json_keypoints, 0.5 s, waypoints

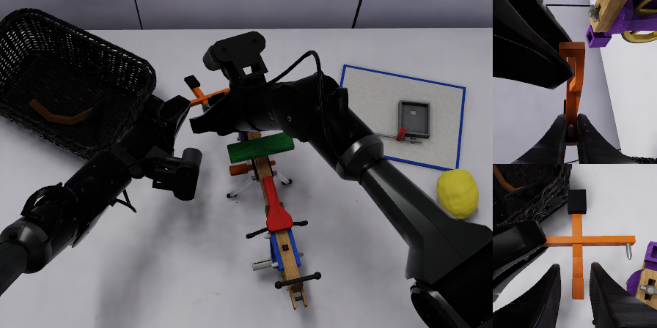R 442 60 182, 40 51 -76, 50 -82 -28, 20. L 448 113 174, 83 -48 -29, -23 18 -96, 7. Camera 28 14 931, 40 0 -92, 1 -100 0
{"right": {"points": [394.2, -1.5, 273.5, 432.1, 76.1, 187.8, 452.1, 43.5, 176.4]}, "left": {"points": [348.6, 169.7, 208.9, 445.2, 115.0, 161.3, 451.5, 110.2, 187.5]}}

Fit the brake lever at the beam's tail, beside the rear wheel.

{"right": {"points": [386.2, -37.0, 294.1, 426.7, 33.6, 203.6, 443.4, -1.4, 192.7]}, "left": {"points": [348.8, 170.1, 208.5, 446.2, 114.8, 164.2, 450.9, 111.3, 183.3]}}
